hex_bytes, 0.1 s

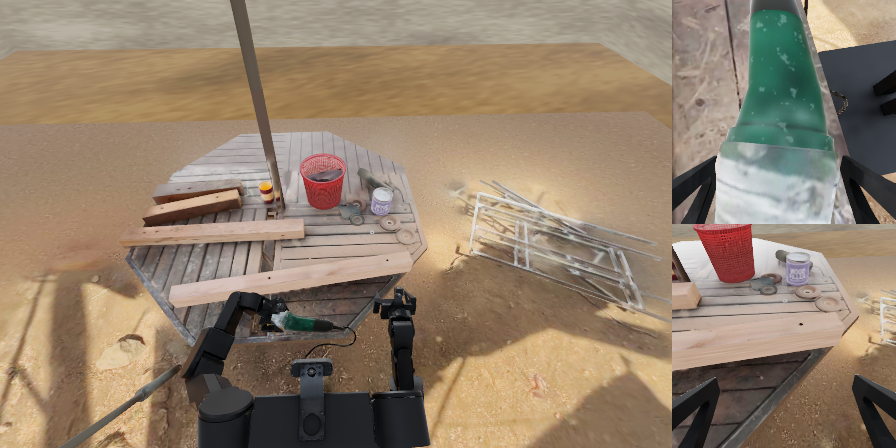R 202 979 485, -2 37 93, 100 1 2, 99. L -220 1194 473, 64 76 -10, -15 -1 -99, 89. Camera 1243, 0 77 64, 100 0 0

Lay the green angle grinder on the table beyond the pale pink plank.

80080080080080080002A8037F67F880080080086B
